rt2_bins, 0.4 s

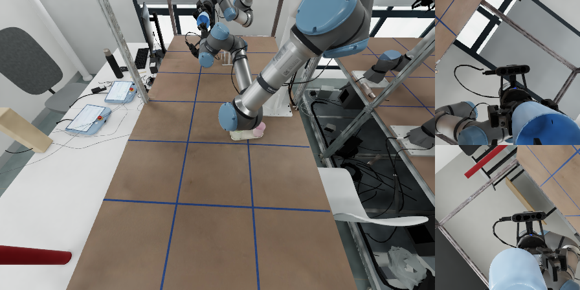R 501 -152 519, 1 100 0, -64 0 -77, 63. L 481 -83 491, 5 -99 9, 57 10 81, 41. Camera 377 1054 914, 3 -58 -82, -100 -4 -1

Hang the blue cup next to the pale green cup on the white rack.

0 127 126 128 128 128 128 140 128 131 128 128 128 128 134
